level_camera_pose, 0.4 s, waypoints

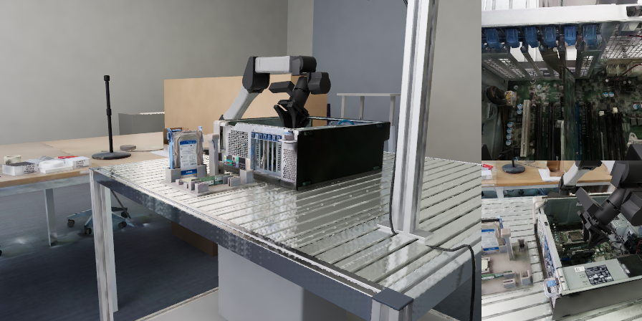R 174 153 1278, -42 82 -38, -61 6 79, 37. Camera 283, 0 18 98, 100 0 0
R543538569458582462439506579037

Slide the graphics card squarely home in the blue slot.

R539545567455583467439498579036
